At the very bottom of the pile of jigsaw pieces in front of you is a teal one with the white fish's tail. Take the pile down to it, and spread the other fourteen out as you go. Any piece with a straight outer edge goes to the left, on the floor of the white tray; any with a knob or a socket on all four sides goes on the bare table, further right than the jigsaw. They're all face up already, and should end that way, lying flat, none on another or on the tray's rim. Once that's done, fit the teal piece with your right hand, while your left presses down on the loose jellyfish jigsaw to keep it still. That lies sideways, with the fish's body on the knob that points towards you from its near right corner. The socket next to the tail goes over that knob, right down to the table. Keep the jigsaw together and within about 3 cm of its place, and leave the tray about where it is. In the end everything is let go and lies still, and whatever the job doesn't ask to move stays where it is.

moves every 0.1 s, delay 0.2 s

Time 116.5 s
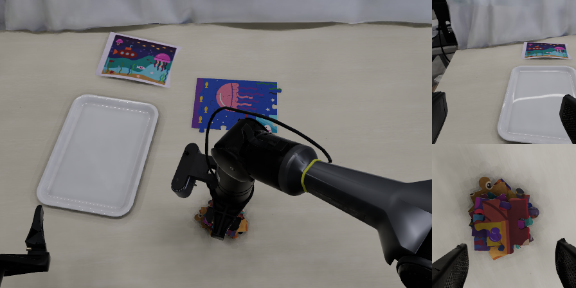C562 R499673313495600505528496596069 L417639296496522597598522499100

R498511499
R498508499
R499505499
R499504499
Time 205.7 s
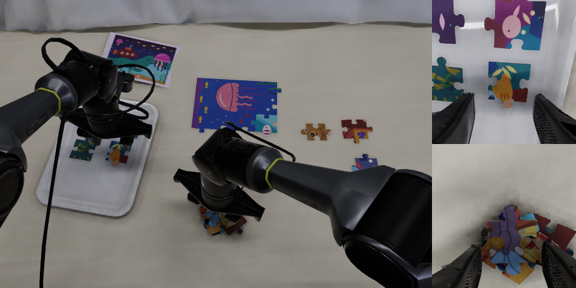C562 R498685312501600501591499458048 L444674344493600504597507478052

hold
R501502501500499500500
R501504501499498499500
R502506502
R502507502499498498500
R501505502
R500503503
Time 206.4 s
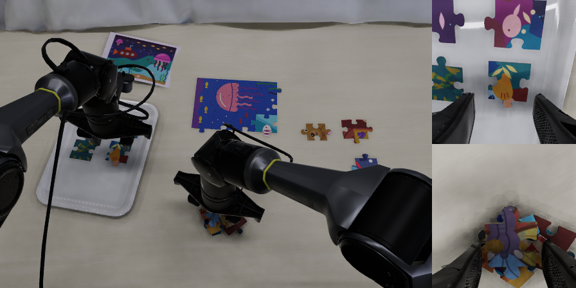C562 R498687312502600500591498458048 L444674343493600503597507478052

R499500503
R499500503
R499500503
R499500503
R499500503
R499500502
hold
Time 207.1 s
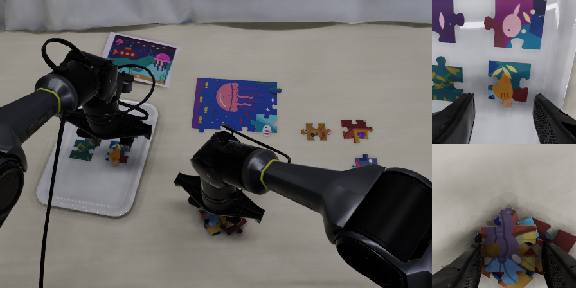C562 R499688312503600500591497459048 L444674343493600503597507478052

hold
hold
R500500501500500500486
R500500500500500500486
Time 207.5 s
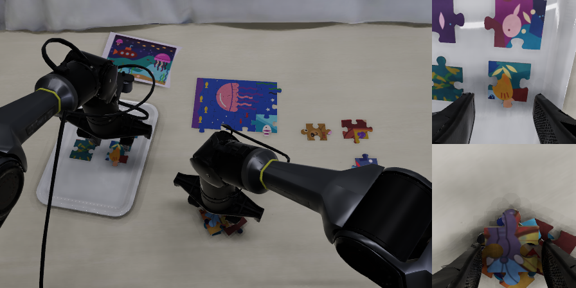C562 R498688312503600500591497460048 L444674343493600503597507478052

R500500500500500500493
R501500500500500500495
R501500500500500500495
R501500500500500500495
